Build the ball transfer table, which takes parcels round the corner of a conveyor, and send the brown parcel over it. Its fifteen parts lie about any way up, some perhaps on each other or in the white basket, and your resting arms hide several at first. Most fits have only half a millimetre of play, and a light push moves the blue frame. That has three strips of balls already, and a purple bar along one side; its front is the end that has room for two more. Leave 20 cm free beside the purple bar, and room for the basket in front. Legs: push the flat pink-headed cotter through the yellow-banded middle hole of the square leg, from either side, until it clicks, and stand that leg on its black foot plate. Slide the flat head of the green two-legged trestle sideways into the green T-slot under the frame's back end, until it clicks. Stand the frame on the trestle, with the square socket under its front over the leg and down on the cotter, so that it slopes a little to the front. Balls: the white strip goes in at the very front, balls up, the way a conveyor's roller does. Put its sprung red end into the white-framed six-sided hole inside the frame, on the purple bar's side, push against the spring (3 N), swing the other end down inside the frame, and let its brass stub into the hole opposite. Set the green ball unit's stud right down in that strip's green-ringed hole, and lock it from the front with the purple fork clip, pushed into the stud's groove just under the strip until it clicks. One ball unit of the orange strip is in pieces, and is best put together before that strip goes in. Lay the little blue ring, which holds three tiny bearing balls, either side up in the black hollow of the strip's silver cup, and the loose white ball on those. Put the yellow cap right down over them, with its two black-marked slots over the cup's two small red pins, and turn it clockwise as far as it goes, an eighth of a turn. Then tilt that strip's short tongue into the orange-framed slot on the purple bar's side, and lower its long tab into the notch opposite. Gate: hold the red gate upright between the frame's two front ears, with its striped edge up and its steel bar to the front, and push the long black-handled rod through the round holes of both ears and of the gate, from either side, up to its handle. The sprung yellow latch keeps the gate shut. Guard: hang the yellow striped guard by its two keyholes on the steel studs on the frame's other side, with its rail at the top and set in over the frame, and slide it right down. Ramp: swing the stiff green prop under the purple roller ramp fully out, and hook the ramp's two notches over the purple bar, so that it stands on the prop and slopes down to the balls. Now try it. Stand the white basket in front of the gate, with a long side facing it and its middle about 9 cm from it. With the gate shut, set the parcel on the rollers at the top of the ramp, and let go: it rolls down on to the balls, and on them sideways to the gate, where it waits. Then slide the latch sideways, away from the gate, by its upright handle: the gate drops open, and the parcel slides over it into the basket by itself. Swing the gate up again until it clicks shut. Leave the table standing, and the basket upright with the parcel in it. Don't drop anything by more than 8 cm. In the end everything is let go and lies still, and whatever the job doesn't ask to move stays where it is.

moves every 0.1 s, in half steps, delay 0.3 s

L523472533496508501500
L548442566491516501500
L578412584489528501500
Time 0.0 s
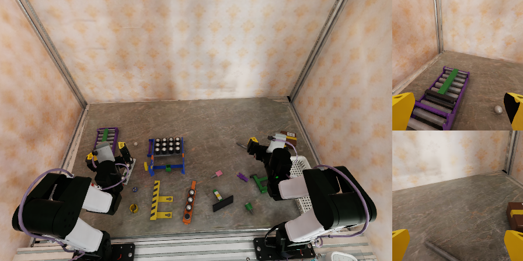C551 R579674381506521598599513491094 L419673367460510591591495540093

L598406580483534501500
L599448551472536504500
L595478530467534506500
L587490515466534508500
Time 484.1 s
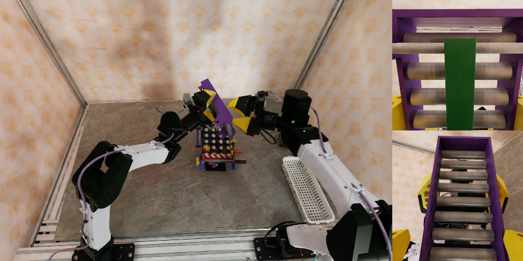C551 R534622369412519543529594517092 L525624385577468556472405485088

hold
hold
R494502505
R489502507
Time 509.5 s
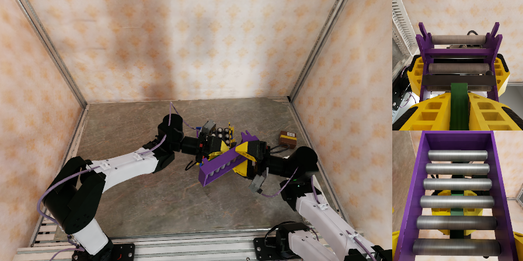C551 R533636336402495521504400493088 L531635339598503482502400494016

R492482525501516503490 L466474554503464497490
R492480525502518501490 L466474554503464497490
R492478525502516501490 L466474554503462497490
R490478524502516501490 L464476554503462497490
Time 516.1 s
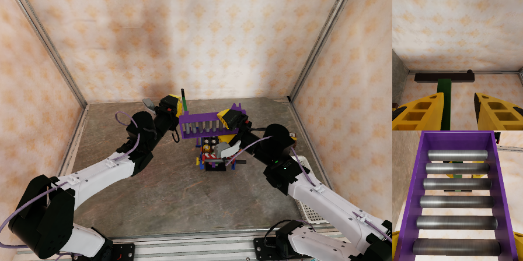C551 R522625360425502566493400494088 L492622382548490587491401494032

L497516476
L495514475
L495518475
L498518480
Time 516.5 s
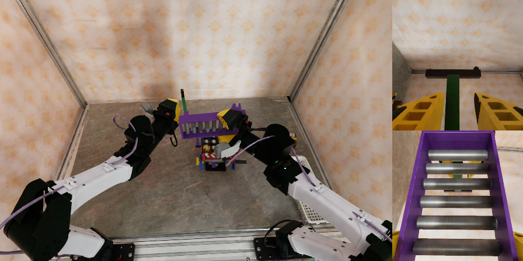C551 R522625360424502565493400495088 L490624380548492587492400495032

L502514486
L505512491
L505512491
L505512491
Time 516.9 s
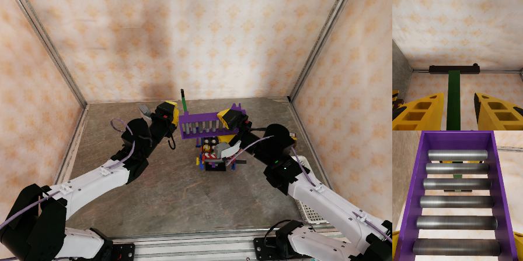C551 R522625360424502566493400495088 L489625378548492587492400495032

L505512491
L504508493
L504500493
L504494495
L503496497
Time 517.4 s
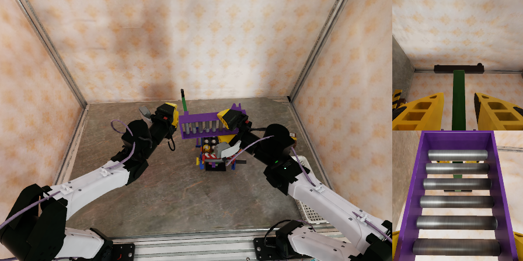C551 R522625360424502566493400495088 L489626378548493587493400496032

L503496497
hold
hold
hold
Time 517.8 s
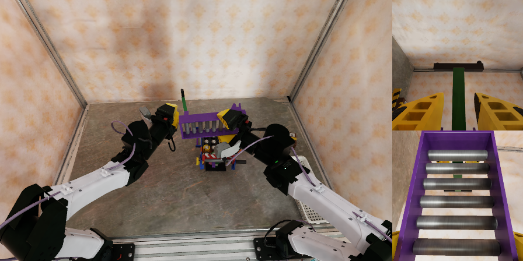C551 R522625360424502566493400495088 L490626377549492587492400495032

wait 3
R502500501 L501500504486500512500
R504498501500502500490 L499500508473500525500
R504498501 L492496504464500533500
L482492496461502538500
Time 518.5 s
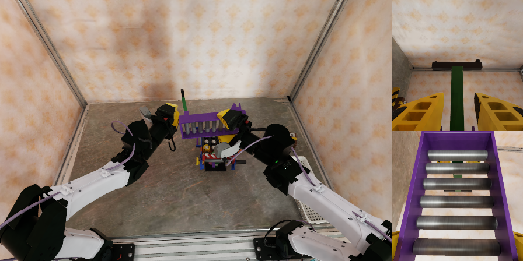C551 R522625360425502566493400495088 L490626377549492587492400495032

L468516481457502543500
L457538471451502547500
L446556458450502551500
L441560448452504552500
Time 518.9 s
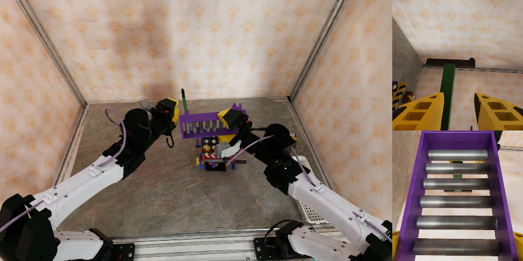C551 R522625360425502566493400495088 L489620376551510586504400509032

R486480517487498502490 L440562437458506552500
R470462535472494502490 L442564433462508553500
R468460534474494502490 L456550448472508541500
R464468535465492504490 L463552451478512543500
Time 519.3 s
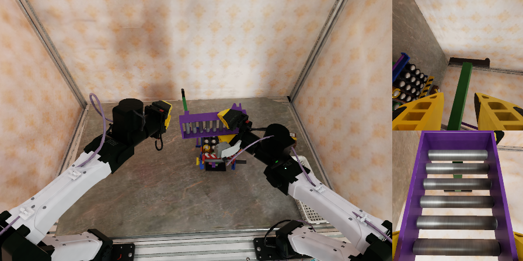C551 R522625360425502566493400495088 L483624371548533581521406526032

R461490532454490500490 L468554448481516546500
R452502539444488499490 L480558450488520551500
R451508537441488500490 L491562455494524551500
R452524527439488501490 L510568468503528551500
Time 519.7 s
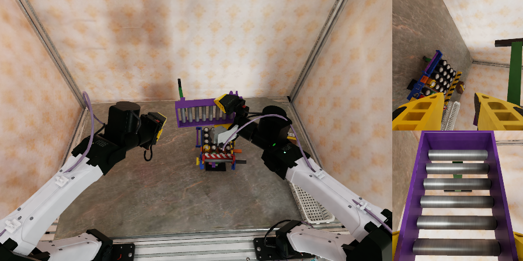C551 R518616368424509565495400508088 L478633362543554573542417537032

R453532523437486501490 L517578478506528552500
R452542518435488500490 L530576486513528550500
R453546516435488500490 L541566496521528547500
R457554511437490501490 L553558504529526541500
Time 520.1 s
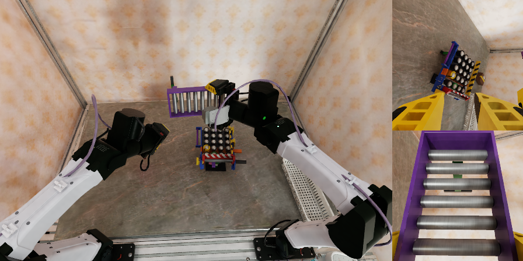C551 R511614376423524559495406532088 L481641354543562566562427528032

R458558508436490503490 L562554509532526538500
R468548496449492501490 L541536515527516527500
R468548494451492501490 L544528514528514524500
R468548494451492501490 L550526508531514520500
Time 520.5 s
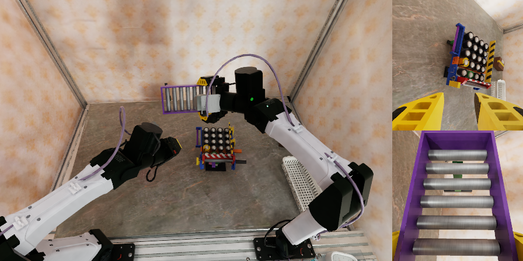C551 R505619382422538550495417556088 L491650350545563563577437508032

R468542496457492503490 L549528503527512519500
R468554496455492502490 L553532498527514519500
R469560492453492502490 L556528497532512519500
R470554490455492502490 L554526494531512516500
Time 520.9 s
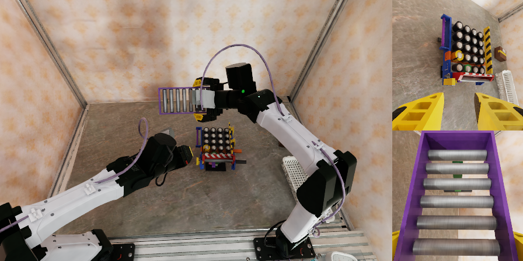C551 R503623384423546544496428569088 L499654348548559565581441494032

R467564492451494503490 L532520504523504514500
R465574491444494503490 L507510519515496511500
R463588492438496503490 L495504523512492508500
R463600490434496502490 L491508520508492509500
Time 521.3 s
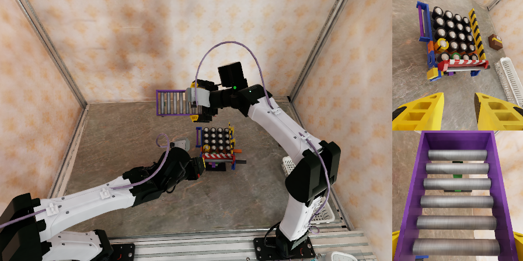C551 R499631387424554536498442582088 L509658343554554565582447476032

R468608483435498500490 L492512518505492510500
R472604476437498501490 L490516518505492512500
R476582471449496503490 L491514514503494509500
R478568470456494505490 L494508511502496507500
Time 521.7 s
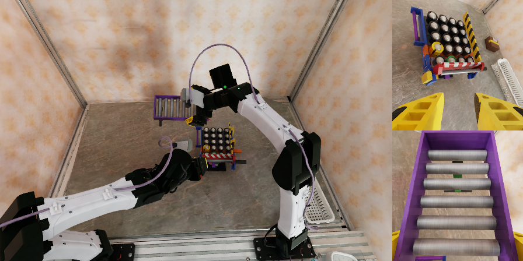C551 R495644391425562525501463593088 L510657344553551568582448475032

R480558471465494506490 L498502506
R480554471467492506490
R481556473469492505490
R483552474473492504490 L502496501
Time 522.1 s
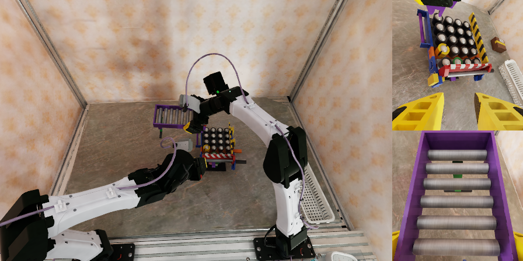C551 R494654391427566517504479598088 L509659345549552569584452476032

R485548474477492505490 L502496501
R488542473481490507490 L502496501
R488546473482490505490 L502496501
R490548474482490505490 L502494501
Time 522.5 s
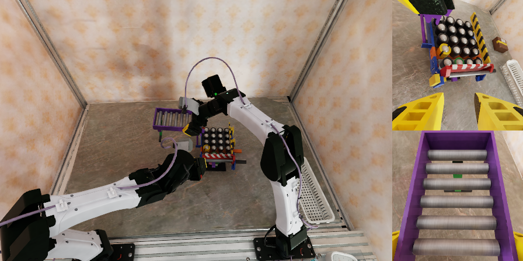C551 R493658391427567514505485599088 L509659345549553569585452477032

R489548475484490505490 L502494501
R489552475482490505490 L502494501
R489548475482490505490 L503496499
R489540475484490505490
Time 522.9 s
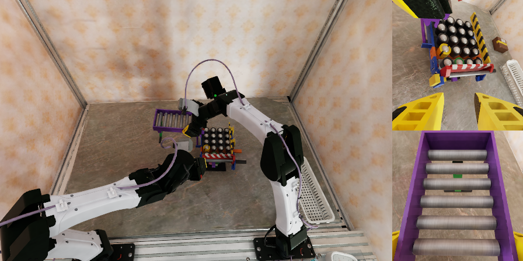C551 R493660391427567514505485599088 L509659345549553570585452477032

R489536475484490505490
R490536474484490505490
R490534474482490505490
R490536472482490505490
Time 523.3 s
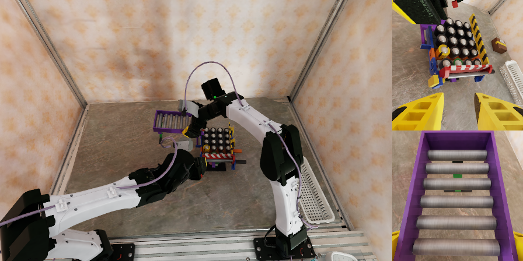C551 R493662391427567514505485599088 L509659346549552570584452476032

R491530474484492503490
R494522479487494502490
R496506486492496504490
R497498491
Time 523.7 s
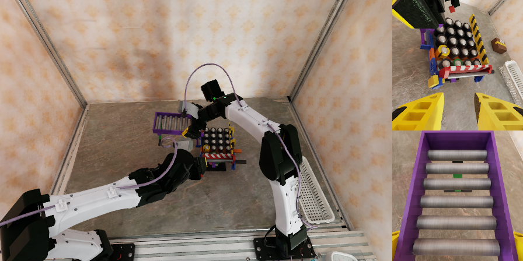C551 R493666390426567509503490599088 L509658346549552570584452476032

R498496493
R501496498
hold
hold
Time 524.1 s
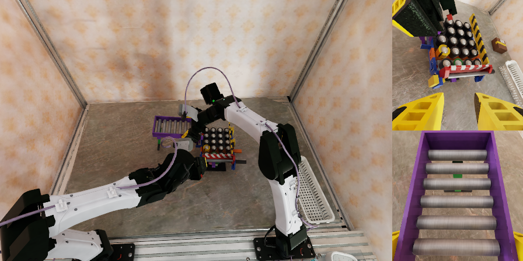C551 R492667388425566506502493600088 L509659346549552570585452477032

hold
R502498501
R501500503501500503490
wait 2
R500494506
R500494506
R500494506
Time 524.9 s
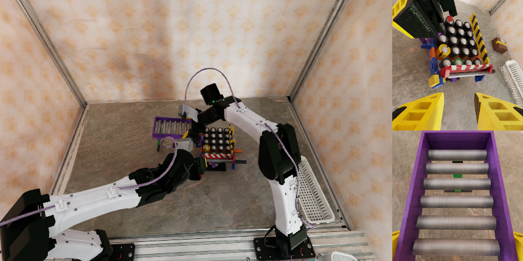C551 R492668388425566505501494600088 L509659346549553570585452477032

R501494504
R503496505
R501496503
R502496501
